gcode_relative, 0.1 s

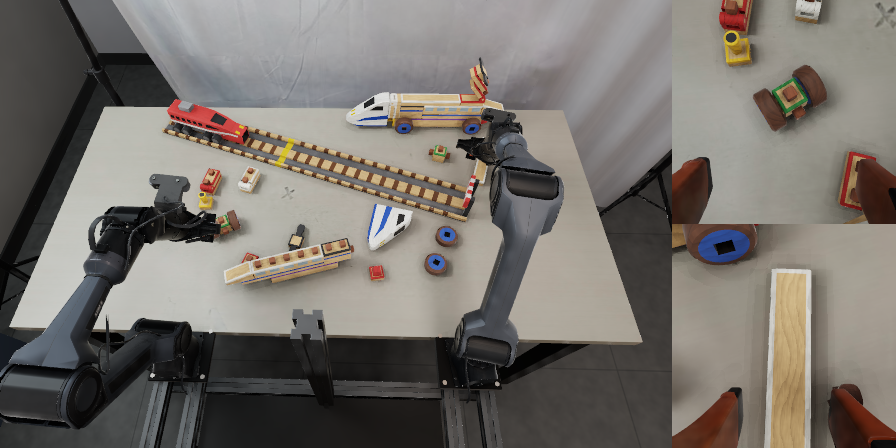R 515 -406 55, 47 -15 -87, -30 -95 1, 51. L 230 276 165, 50 -5 -86, -11 -99 0, 82. Camera -192 -49 903, 50 3 -86, 3 -100 -2

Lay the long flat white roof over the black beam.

T1 G91 G1 X3.6 Y-1.6 Z-5.8 A0.0 B0.0 C0.0 S50.8
T2 G91 G1 X0.0 Y0.0 Z0.0 A0.0 B0.0 C0.0 S83.6
